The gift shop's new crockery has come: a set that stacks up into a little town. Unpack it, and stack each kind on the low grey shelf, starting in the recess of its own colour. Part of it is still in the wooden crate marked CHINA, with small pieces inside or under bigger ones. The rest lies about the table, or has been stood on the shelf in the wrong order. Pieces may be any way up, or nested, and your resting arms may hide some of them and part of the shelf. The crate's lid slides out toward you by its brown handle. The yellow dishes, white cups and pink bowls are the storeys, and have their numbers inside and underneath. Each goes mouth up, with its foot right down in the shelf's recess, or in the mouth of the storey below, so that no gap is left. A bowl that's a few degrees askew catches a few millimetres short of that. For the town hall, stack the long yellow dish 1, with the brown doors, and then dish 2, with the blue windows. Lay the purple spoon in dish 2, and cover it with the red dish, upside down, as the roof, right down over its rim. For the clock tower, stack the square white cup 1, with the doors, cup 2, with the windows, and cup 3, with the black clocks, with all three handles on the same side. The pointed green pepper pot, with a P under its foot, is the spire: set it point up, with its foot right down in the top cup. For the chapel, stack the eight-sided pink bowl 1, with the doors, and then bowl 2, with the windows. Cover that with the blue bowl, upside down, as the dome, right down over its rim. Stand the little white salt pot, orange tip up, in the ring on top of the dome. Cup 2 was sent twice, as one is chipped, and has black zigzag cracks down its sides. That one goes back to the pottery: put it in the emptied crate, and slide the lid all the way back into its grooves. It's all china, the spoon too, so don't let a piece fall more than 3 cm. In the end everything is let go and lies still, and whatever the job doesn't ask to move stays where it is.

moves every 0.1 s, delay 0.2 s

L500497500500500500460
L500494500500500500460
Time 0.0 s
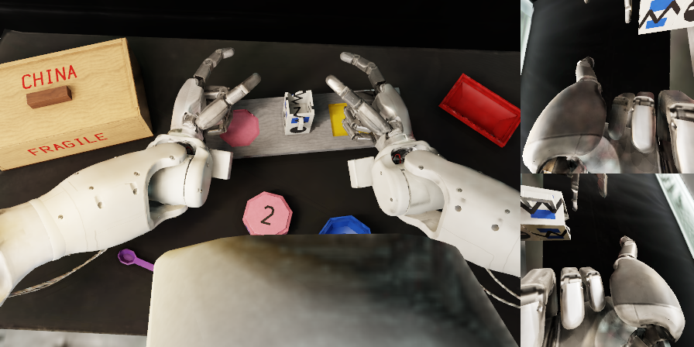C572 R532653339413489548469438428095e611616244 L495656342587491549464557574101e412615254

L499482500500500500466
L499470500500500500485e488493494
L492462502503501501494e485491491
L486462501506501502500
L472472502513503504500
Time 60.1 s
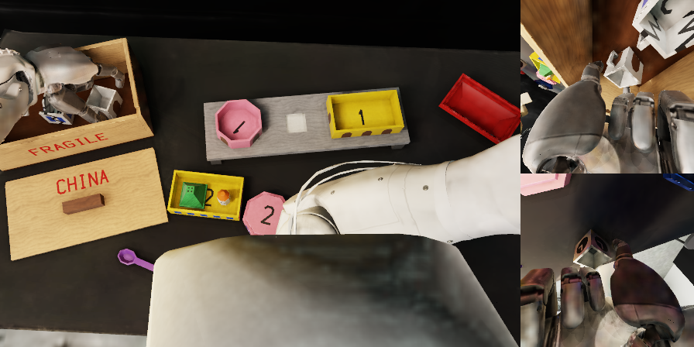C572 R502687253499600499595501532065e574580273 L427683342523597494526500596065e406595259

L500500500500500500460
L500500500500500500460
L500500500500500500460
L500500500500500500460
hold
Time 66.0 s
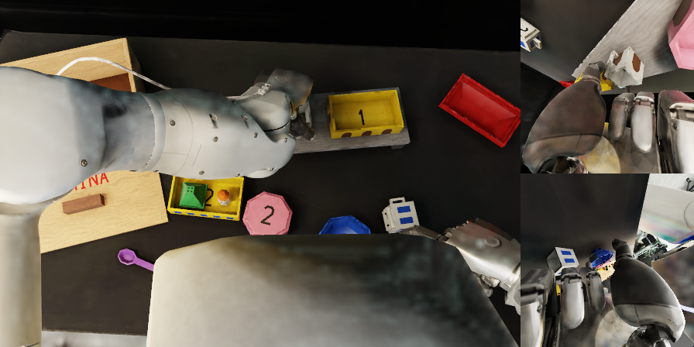C572 R566679267451586491518501402065e632598191 L521676332525597504490499600064e449578279

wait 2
R500496500 L499495500
R500493500 L499491500
R500480501 L499484499501502497500
R500468501 L499479496502504495500e493479497
R500468506500500496500 L501478493505510488500e485483496
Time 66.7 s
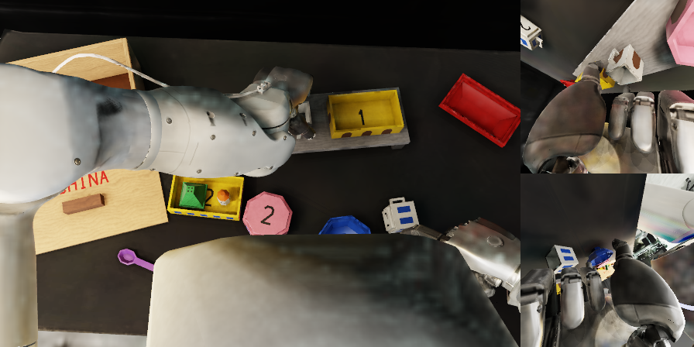C572 R566674267451587492518501402065e633596191 L521673332526597503492499600064e447576278

R501472513501501493500 L503479488508515482500
R501491525502501489500 L499480485511517480500
R501509532503501486500e511464559 L498479483514518480500
R501518534503501484500 L494479481516518482500
R499525532502500485500 L492478480518519484500
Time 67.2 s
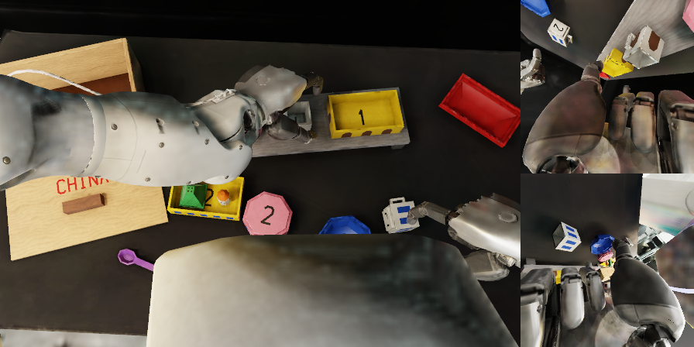C572 R567666277465594495516501401065e632590198 L522661325556583508516480597064e434574276

R500522523502500489500e487472564 L490478478519519487500
R498518515501500493500e487485544 L487479476520518489500e468517486
R499514507500500496500 L485478475522518492500e467514484
R498512501 L482479475523518495500
R499507500 L485480477522517498500
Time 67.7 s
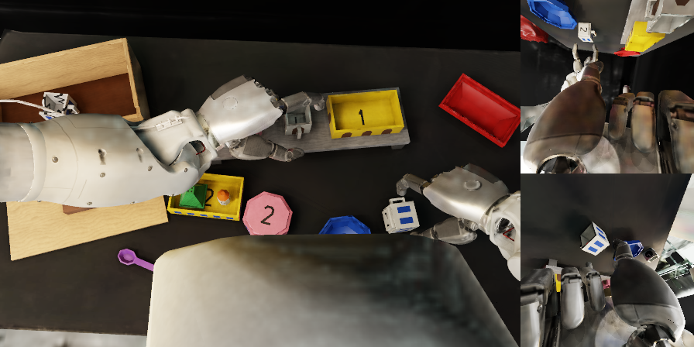C572 R567677288483598497515500401065e630576226 L516649313576564511539442572065e419580270

R499502500 L485482479519515500500e472508480
L490489487512509500500
L494496494506504500500
L498498497
Le495506495
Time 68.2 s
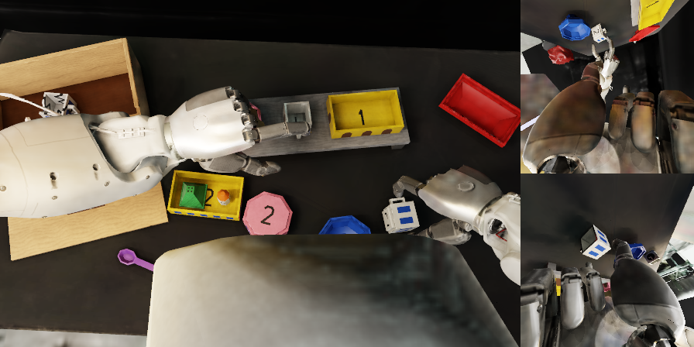C572 R567679288483598497515500401065e629576228 L510642304580559510550425543065e409582263

Le495506496
hold
hold
hold
hold
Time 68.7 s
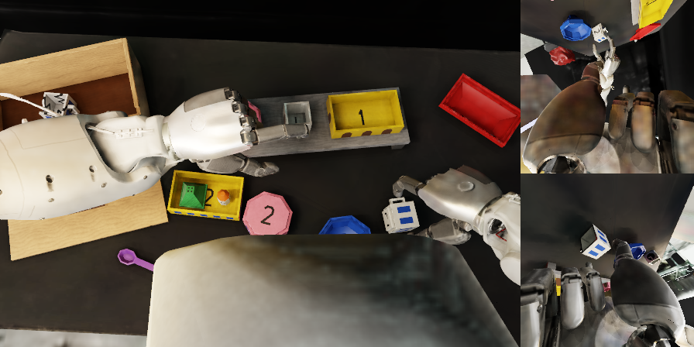C572 R567679288483598497515500401065e629576229 L510642304580559510551425542065e407584262

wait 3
R500504501
R500508501501501500500
R499509500
R499508500
R499507500
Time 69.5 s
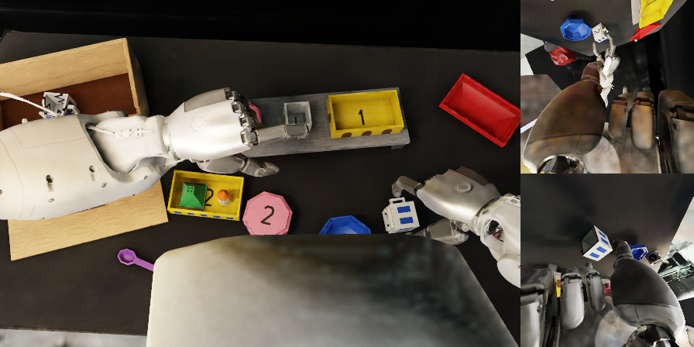C572 R567681288483598498514501401065e629577230 L510642304580559510551425542065e407584262

R500506500
R500504500
R499502499
R500501500500500500460
R500500500500500500460
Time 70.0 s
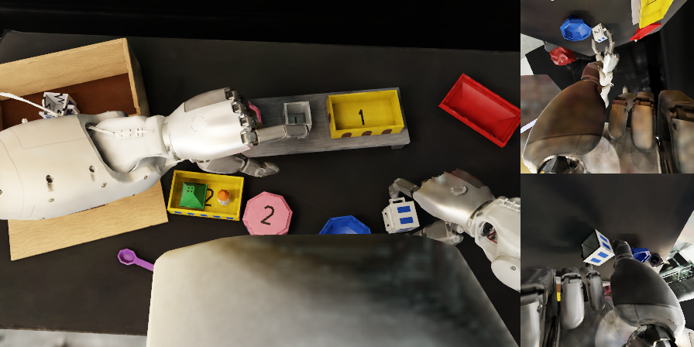C572 R567684288483598498514501401065e628578232 L510642304580559510551425542065e407584262

R500500500500500500460
R500500499500500500460
R500500500500500500460
R500500500500500500460
hold
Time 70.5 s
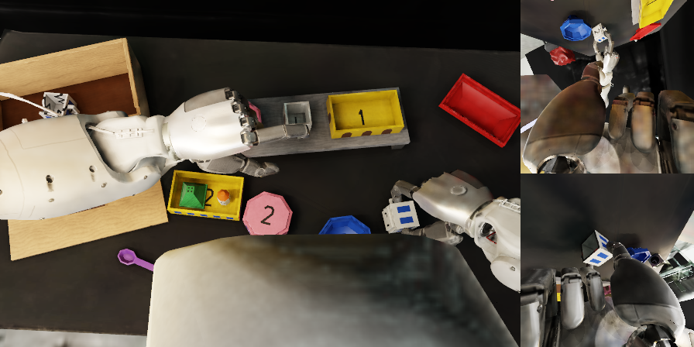C572 R567684288483598498514501401044e628578232 L510642304580559510551425542065e408585262

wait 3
R500496500 L501504502500498501500
R500492500 L502507504500497501500
R499483501498501501490 L504518509499494501500
R498475501496503502490 L506528515499490501500e504528500
R493480504490510507490 L510528513500492501500e505533499
R489488507484516511490 L510525512500493500500
R486493509480520514490 L512516507500497500500
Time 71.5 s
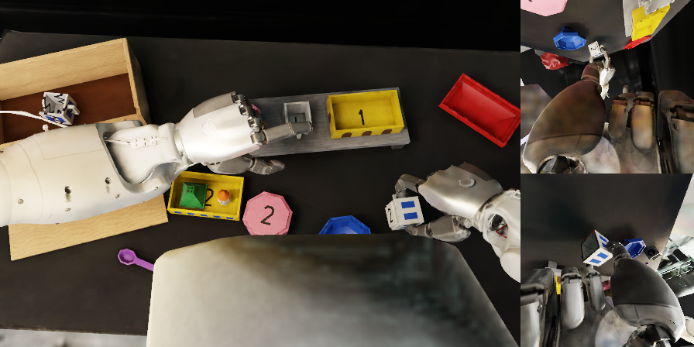C572 R565675289477597492506493400044e629576229 L512652309577561520547426548065e410591263

R485494509478522516490 L511510503
R484495509478523516490 L506503502e499517494
R484495509477523516490 Le493518489
R485495509477523516490 L498502500
R484495509477523516490
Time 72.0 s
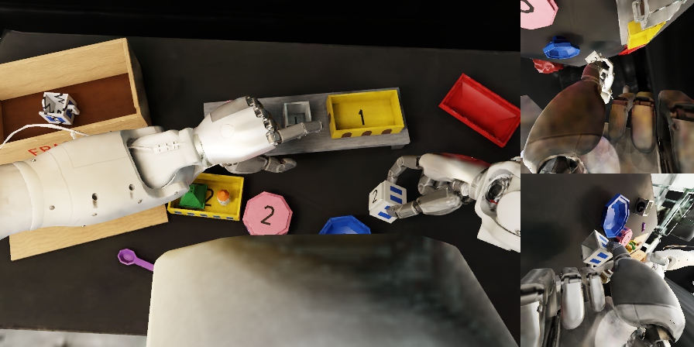C572 R557672294442577473474451417044e627578234 L516657311576561522546426549065e413599263

R484495509477523516490
R484495509477523516490 Le496511492
R484495509477523516490 Le495513491
R484495509477523517490
R484495509477522517490
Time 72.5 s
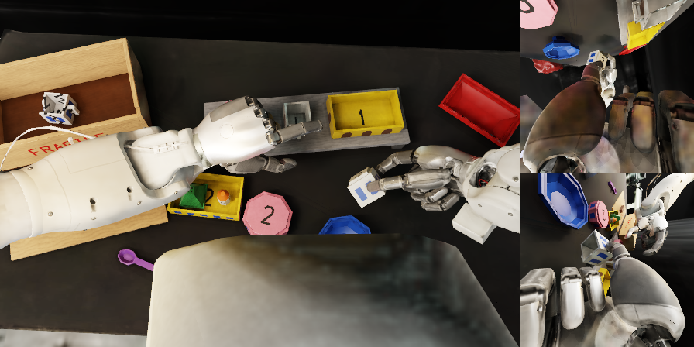C572 R549669299412542480468414461044e624582239 L516657311576561521546426549065e411603260

R484495509477523516490
R484495509477523516490 Le496513491
R484496509477523516490 Le496513490
R484496509477523516490
R484495509477523516490
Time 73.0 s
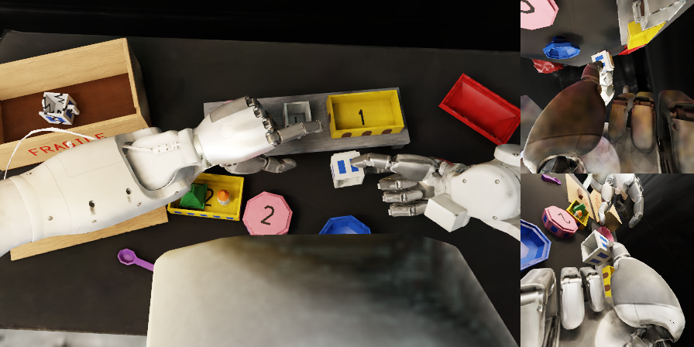C572 R540666304401509512492401513044e623587241 L517657311576561522546426549065e410605259

R484495509477523516490
R484495509478523516490
R486495508480520514490 Le497511492
R487496506482518513490 Le498511492
R492498504489511508490
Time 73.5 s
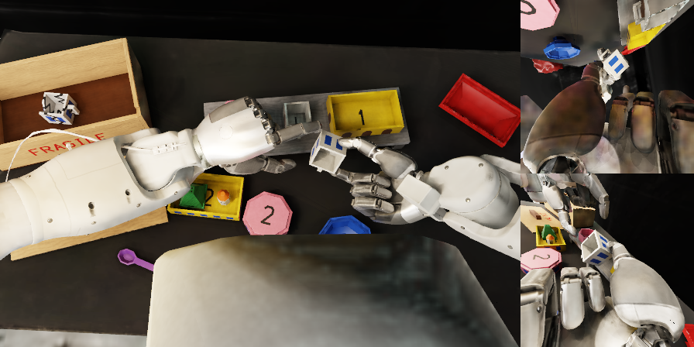C572 R532663309415494552534418547044e622592241 L517657311576561522546426549065e410607258

R496499501495505503490
R498499501498502501490
hold
hold
hold
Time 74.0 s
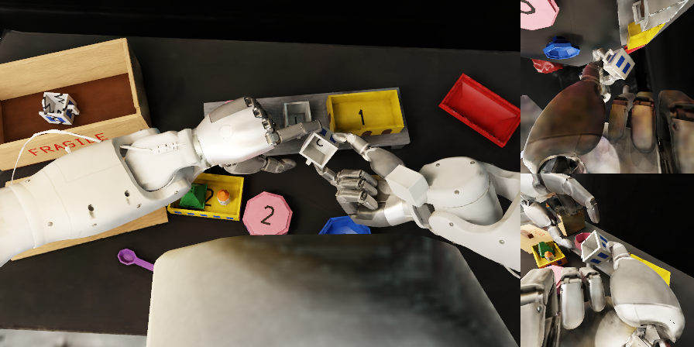C572 R529663310422494562545427551044e622594242 L517657311576561522546426549065e410609256

hold
hold
L504502501
L508504503499500500500
L508505503
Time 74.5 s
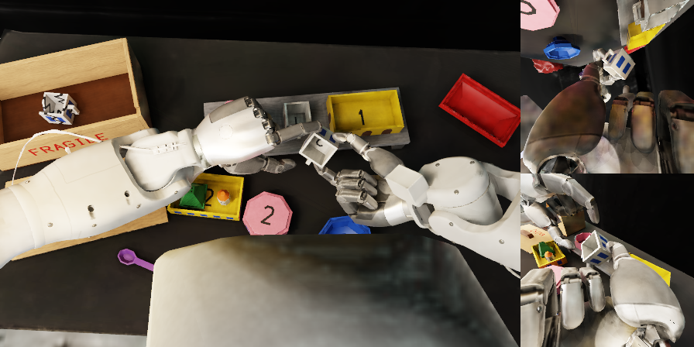C572 R529663310421494562545427551044e622594242 L517657311576561522546426549065e410609256

L507505502
L506504501
L505503501e504511497
L504503501e502511495
L503503500
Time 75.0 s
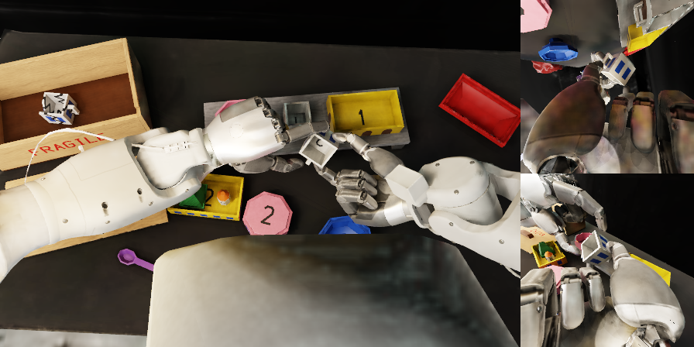C572 R529663310421494562545427551044e622594242 L520659312576561521546426549065e413611258

L501500500500500500460
L500500500500500500460
L500499501500500500460
L500498501500500500460
L501498501500500499460
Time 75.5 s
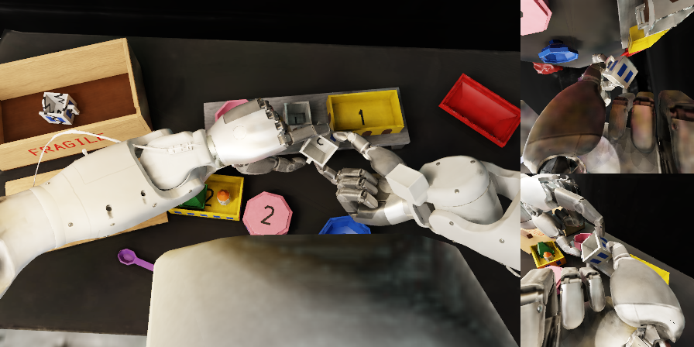C572 R529662310422494562545426550044e622594242 L521661312576562521547427549055e414614257

L500499501
hold
hold
hold
hold
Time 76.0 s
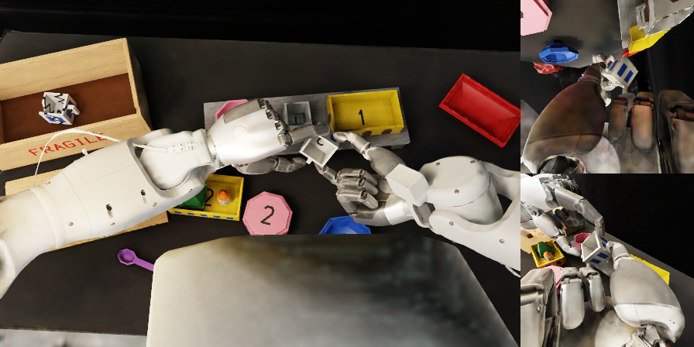C572 R530663310422494562545426550044e622594242 L521661312576562520547427549055e414614257

L500499501500499500514
L500499501500499500510
L500500501500500500510
hold
hold
hold
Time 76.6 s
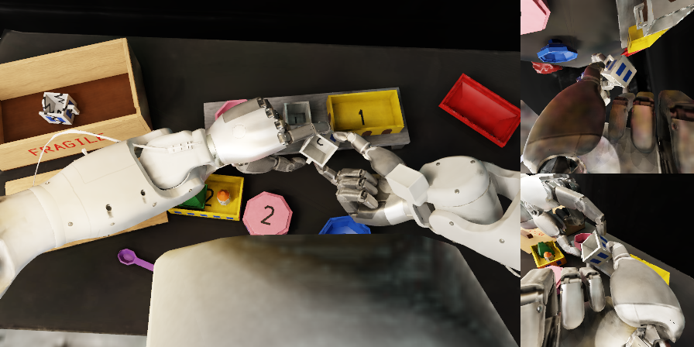C572 R529663310422494562545427551044e622594242 L521660312576562521546426550059e414614257

L500500503
L499500506
L499500504
hold
R502500502 L500501499500500500460
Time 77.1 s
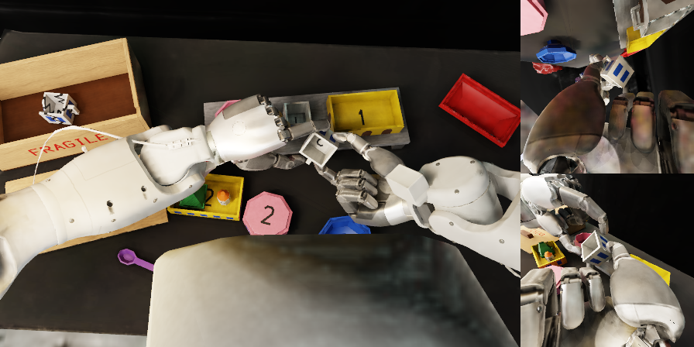C572 R529663310421494561545427551044e622594242 L521660314576561521546426549060e414614257

R502500502 L500502499500500500460
L500501500500500500460
L500500500500500500460
L499500500500500500460
hold
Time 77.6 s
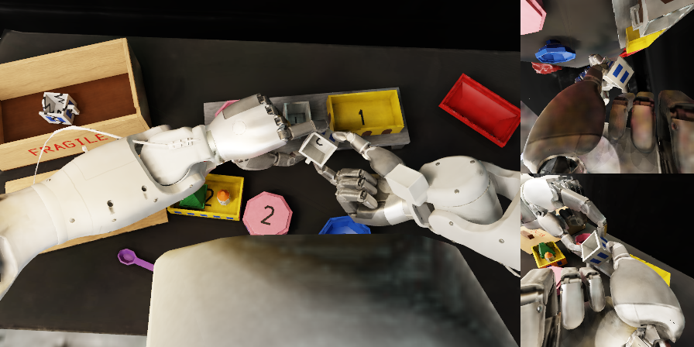C572 R529662310421494562545427551044e621594242 L521660314576562521546426550044e414614257

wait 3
R500501500500500500527
R500500500500500500527
R500500500500500500522
R499498501501500501505
R499498501
hold
